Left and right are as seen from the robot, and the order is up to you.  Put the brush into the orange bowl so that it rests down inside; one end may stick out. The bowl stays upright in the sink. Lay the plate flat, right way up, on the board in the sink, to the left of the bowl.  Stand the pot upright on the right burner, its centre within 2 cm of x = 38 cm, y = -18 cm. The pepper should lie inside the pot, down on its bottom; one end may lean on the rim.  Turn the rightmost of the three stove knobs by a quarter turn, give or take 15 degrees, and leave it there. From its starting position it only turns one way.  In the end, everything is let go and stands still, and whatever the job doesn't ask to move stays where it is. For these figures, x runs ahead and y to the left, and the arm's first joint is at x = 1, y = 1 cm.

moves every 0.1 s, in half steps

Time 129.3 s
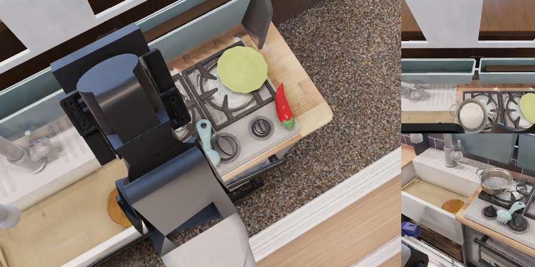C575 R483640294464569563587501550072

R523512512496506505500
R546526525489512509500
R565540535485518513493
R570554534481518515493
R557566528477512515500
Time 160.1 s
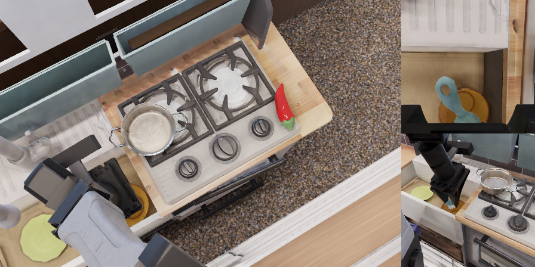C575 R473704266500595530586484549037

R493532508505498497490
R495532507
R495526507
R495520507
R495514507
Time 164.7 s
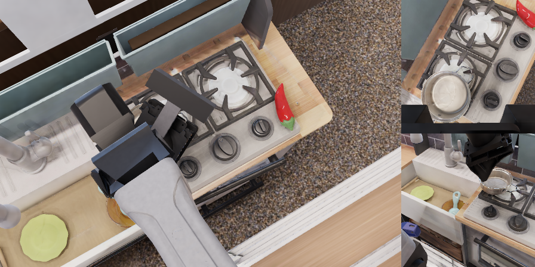C575 R489672286516589542584509447030

R516482521511536508500
R512492516509526504500
R511498515507522505500
R511504515506520503500
R510510513506520503500
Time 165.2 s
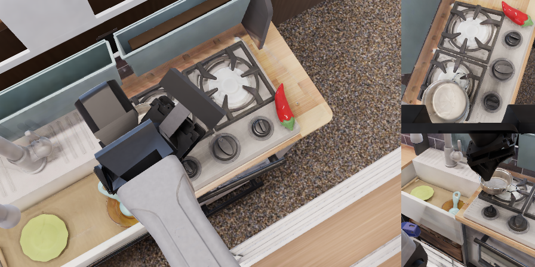C575 R491671288521588542575513435032

R510512513505518502500
R508510509505514502500
R508508509504510503500
R507506508504508503500
R507506508504508503500
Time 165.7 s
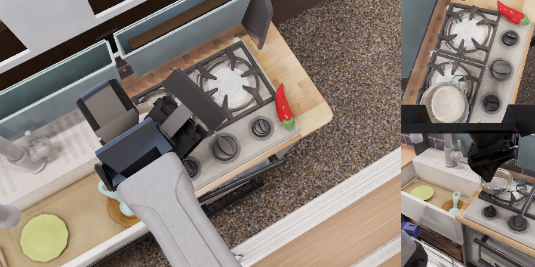C575 R491672288522588541573513432032

R504506507504508503500
R504504507504506503500
R504504507504506503500
R504500507505504502500
R500498504
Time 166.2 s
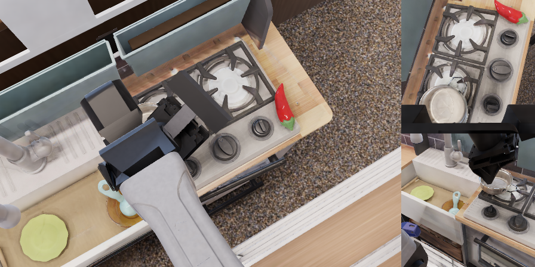C575 R492673289523588541570514430032

R499496503
R499494503
R498496501
R499496498
R499496498
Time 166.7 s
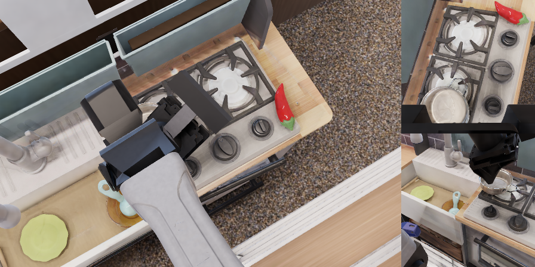C575 R492673289523588542570515430032

R499496498
R499496498
R499496498
R499496498
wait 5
R502524503
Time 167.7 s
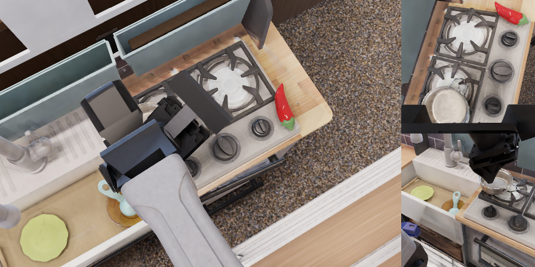C575 R492673289523588543570516430032

R504548507
R501562511
R500562516
R497558523
R497556523
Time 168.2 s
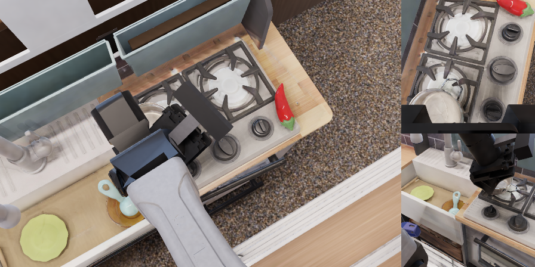C575 R493682289523587543569516430032

R496540518
R496526514
R497516511
R498514508
R500516504
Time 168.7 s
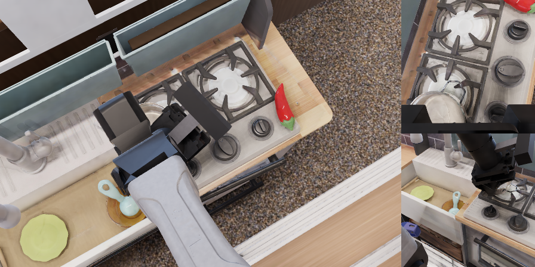C575 R492685291522587544569518430032

R502516503494498497500
R504514503495498498469
R501508502497498499469
R497500502498498501481
R496500500
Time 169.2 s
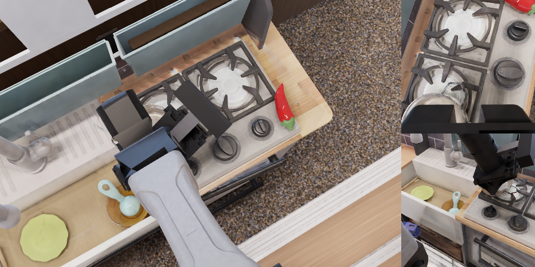C575 R493687291524587543570515430004

R496500500
R496498500
R496482500
R496466500
R496450500
R497438502
R499450498
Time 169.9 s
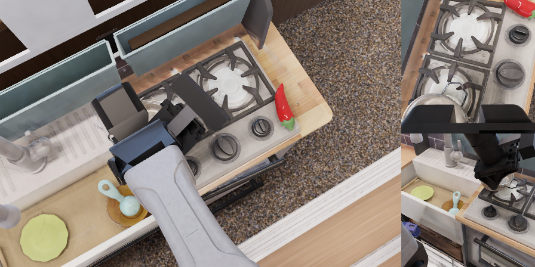C575 R492682292523588542571515431004

R502462492
R504474491
R502476492
R500474496
R499474498505502504497
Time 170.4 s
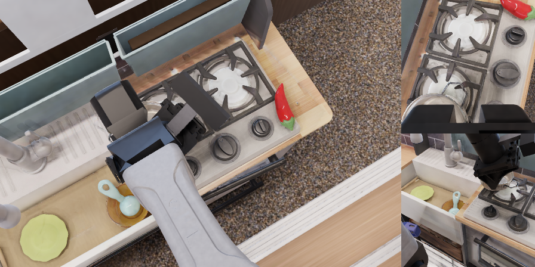C575 R493682291524588540571512430004

R498474501505502504497
R497478504505502504497
R497488504
hold
R501504497
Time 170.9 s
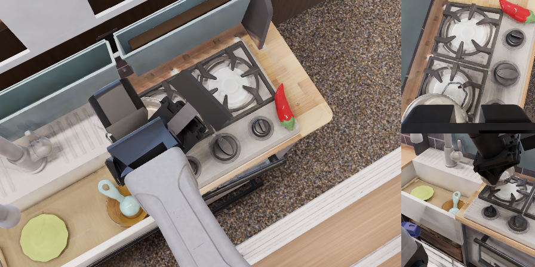C575 R493678291523588542571515431004

hold
hold
hold
hold
hold
hold
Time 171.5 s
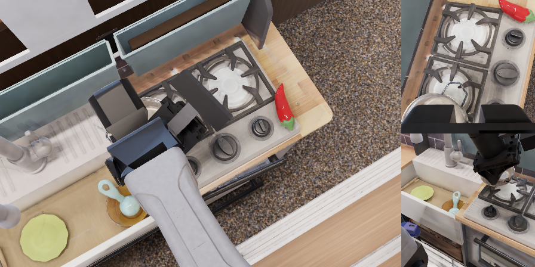C575 R493678291523588542570515430004

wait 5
R525502516500498500497
R551502533500496500497
R550502536
R554500543503490498497
R550500548502484499497
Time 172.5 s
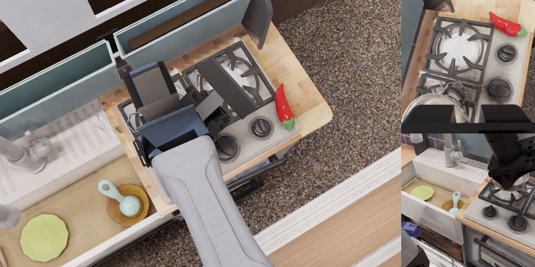C575 R502678296524588540568515428004

R556500556503484501497
R544502546503486498497
R540500551503484498497
R540502560502482499497
R555500570503484501497
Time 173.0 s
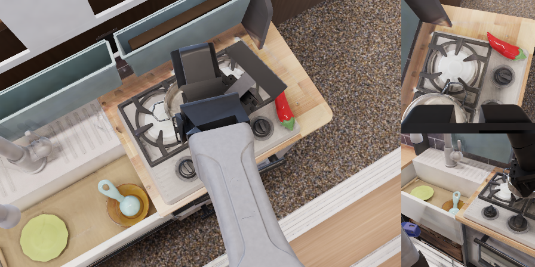C575 R513679302522589539570514430004

R545496564506488499497
R542494563506484499497
R541496564506482499497
R547498568504484500497
R547498559506488499497
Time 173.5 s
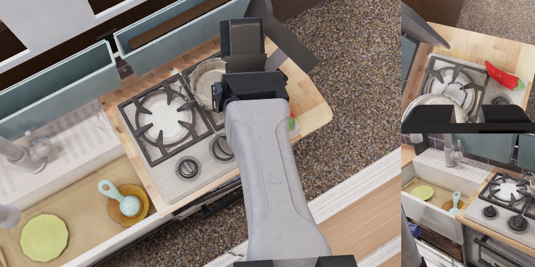C575 R525678311520589540572514432004

R532508549506488499497
R516518541506488499497
R513524539504488500497
R513524536504490500497
R510522531504492500497
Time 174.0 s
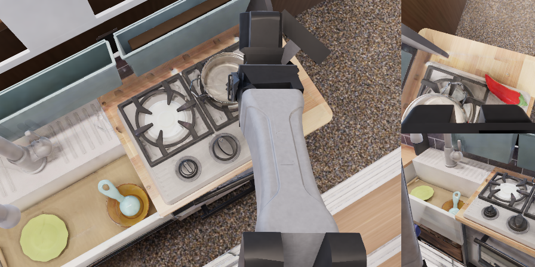C575 R528681314519589541574515434004

R506520527505494497497
R504524523503494498497
R504528519
R502534512
R502534508
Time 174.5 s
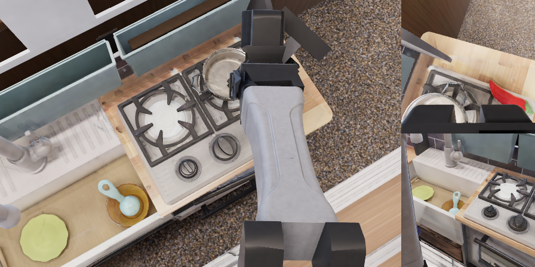C575 R529682317518588544574517435004

R503530505
R502528503
R502526503
R501526502
R501526502
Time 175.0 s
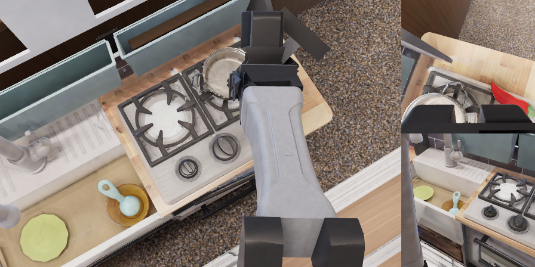C575 R529684318518588544575517436004

R502522499
R502514499499498498523
R501502502502500499523
R502498503502500499520
hold
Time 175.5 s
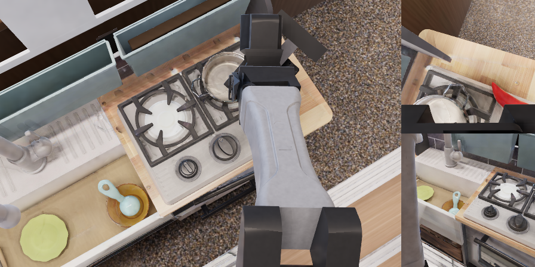C575 R529686318518588544576516437029

hold
hold
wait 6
R499468498
R499438498
R507418496499488498500
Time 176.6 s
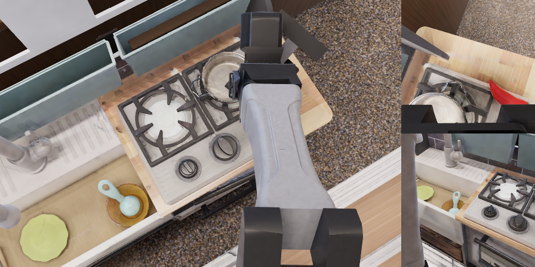C575 R529685317518589541576514436025

R515402498502478495500
R524420489501464493500
R528440480497454490500
R528462475494448490505
R526470476493444488505
